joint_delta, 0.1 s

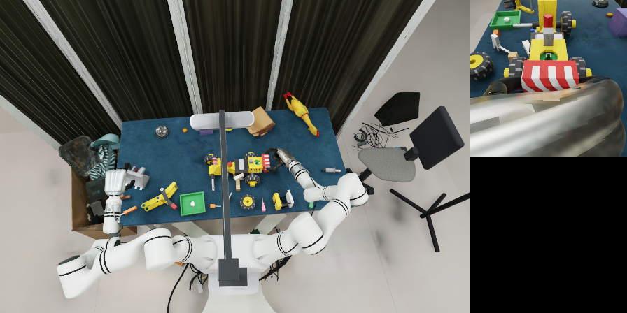R joints 36 -76 10 -86 -68 48 26, 438 -190 112, 2 88 -47, 100 -2 0, 67, tips -8 78 136, -18 136 151, -18 82 83, -33 77 73, -53 77 67. L joints 13 -64 -32 -97 102 66 1, 354 432 240, 58 -34 -74, 81 12 58, 49, tips -3 85 144, 13 129 162, 19 77 104, 39 77 99, 54 76 80. Camera -154 7 1356, 45 -3 -89, -6 -100 0

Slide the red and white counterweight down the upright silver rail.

R497487498512492503507453t500499501i500500500 L500500500500500500500501t500500500i500500500r500500500
